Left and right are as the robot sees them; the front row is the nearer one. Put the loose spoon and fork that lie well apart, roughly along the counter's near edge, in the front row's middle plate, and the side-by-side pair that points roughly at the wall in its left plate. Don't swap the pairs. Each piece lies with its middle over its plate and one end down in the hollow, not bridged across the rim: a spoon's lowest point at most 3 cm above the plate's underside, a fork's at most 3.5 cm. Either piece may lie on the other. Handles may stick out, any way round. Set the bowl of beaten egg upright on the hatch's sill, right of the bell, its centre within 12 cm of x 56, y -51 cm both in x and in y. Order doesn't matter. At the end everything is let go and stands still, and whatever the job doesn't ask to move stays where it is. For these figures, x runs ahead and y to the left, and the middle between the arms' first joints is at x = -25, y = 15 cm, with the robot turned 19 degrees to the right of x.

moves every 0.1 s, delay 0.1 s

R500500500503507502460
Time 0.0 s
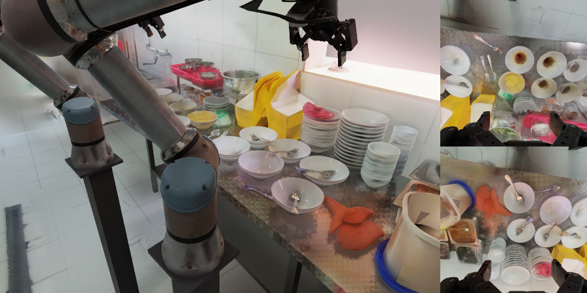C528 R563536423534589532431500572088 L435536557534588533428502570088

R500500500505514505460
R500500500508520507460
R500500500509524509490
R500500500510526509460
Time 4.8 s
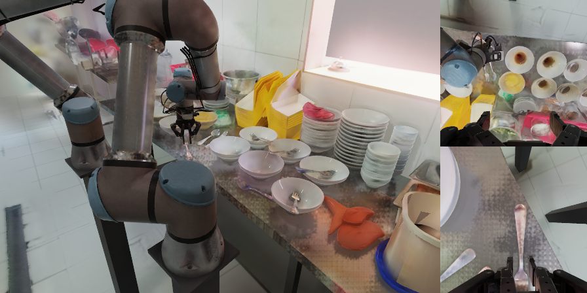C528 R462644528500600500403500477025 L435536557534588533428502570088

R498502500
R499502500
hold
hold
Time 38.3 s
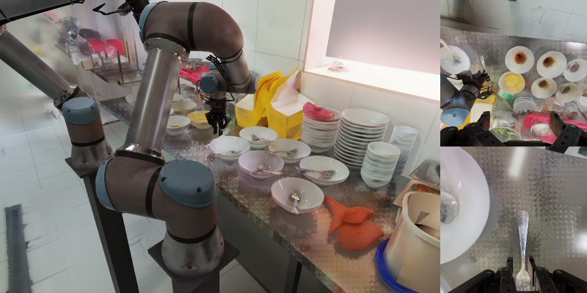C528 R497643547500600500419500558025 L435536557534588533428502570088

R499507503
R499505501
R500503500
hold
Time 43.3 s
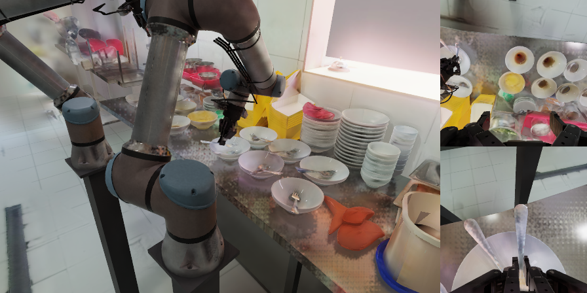C528 R501636508467594489466499594010 L435536557534588533428502570088

R500502494499503502490
R500501498
hold
hold
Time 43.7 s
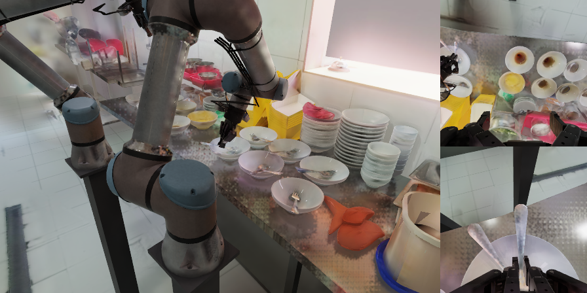C528 R501637506464593489470500595010 L435536557534588533428502570088

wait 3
R500504501
R500509500
R500510500
R500510500
R499508499499500500515
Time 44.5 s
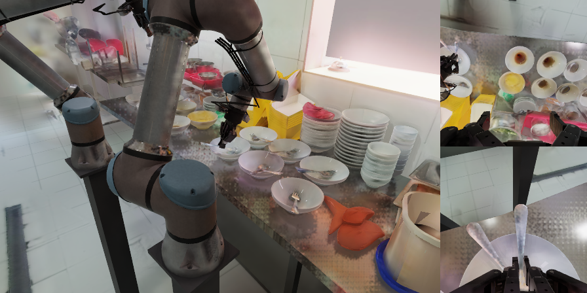C528 R501638506464593489470499595010 L435536557534588533428502570088

R499507499499500500515
R499504499499500500515
R499502500500500500515
R500493500500500500514
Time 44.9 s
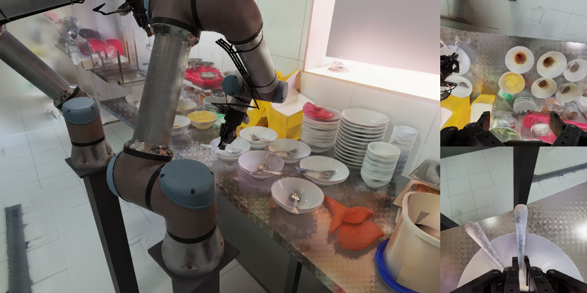C528 R501639506464593489470500595018 L435536557534588533428502570088

R500486501
R496473509503502498509
R494461517506504497509
R488457530510506495509
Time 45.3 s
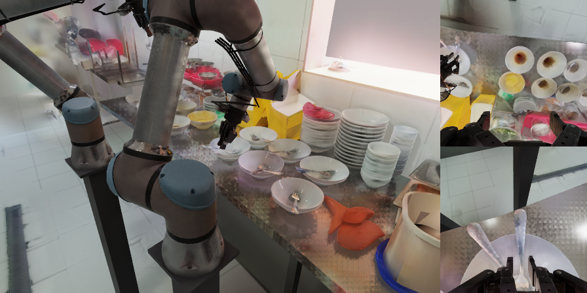C528 R501636506464593489470499595025 L435536557534588533428502570088

R484456541513508494509
R486467535512507495505
R490477526509505496500
R494487515505503498500
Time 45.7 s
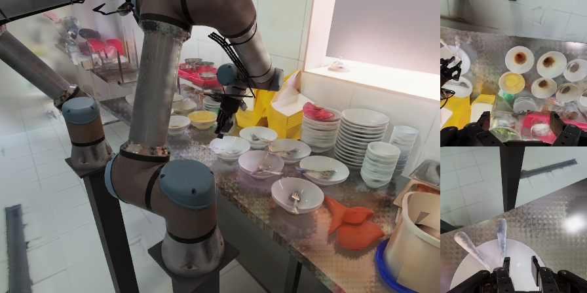C528 R498627514468595499475492597034 L435536557534588533428502570088

R496493508503502499500
R498497504
R499498502
hold
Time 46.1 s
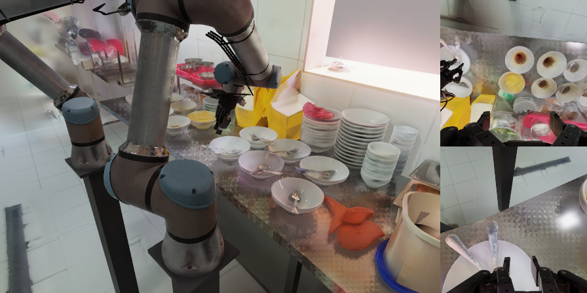C528 R497624517469595503477489597034 L435536557534588533428502570088

hold
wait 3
R500502503500500499500
R499505514502501497500
R498509529505503493500
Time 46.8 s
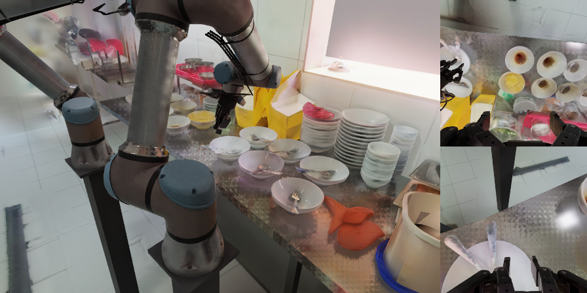C528 R497624517469595504478489597034 L435536557534588533428502570088

R495514548509506490500
R491517565514508487500
R484518579518511486500
R477517588522513486500
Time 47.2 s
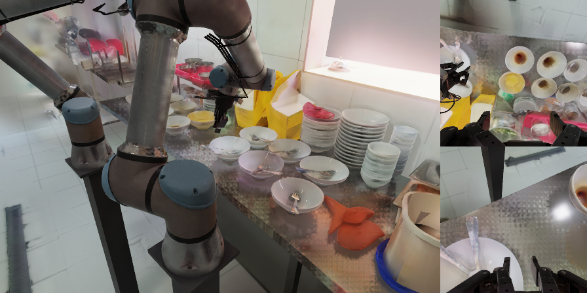C528 R496627527477597512481484597034 L435536557534588533428502570088

R470514591525514487500
R463509589527515490500
R459505582527514492500
R458501572525513495500
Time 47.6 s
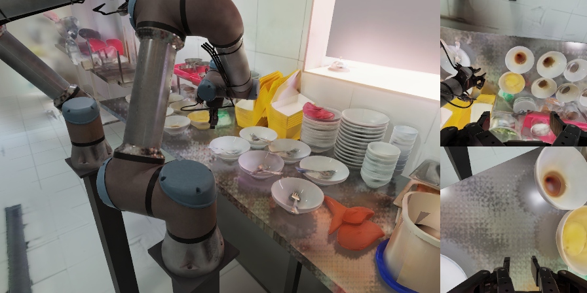C528 R489630548490594532489467594034 L435536557534588533428502570088

R461499558522511497500
R469499542517508499500
R479499527511505500500
R488500515506503500500
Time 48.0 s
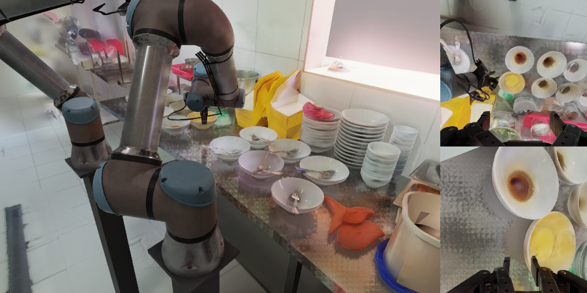C528 R480630563497587550496450586034 L435536557534588533428502570088

R494501508503502500500
R497501504
R499501502
R499502501
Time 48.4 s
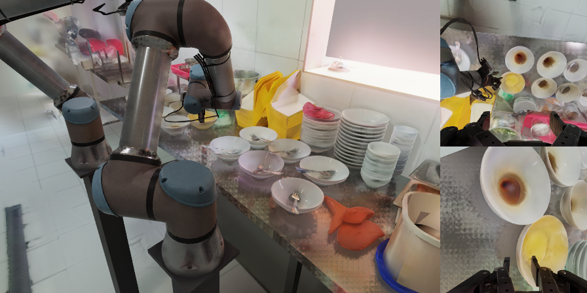C528 R478630566498584553497446584034 L435536557534588533428502570088

hold
hold
hold
hold
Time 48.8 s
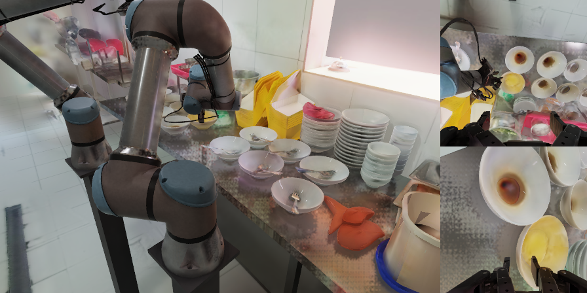C528 R478630566499584554498446584034 L435536557534588533428502570088

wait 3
R500504503
R500509507
R500514510
R500517512
R499519513
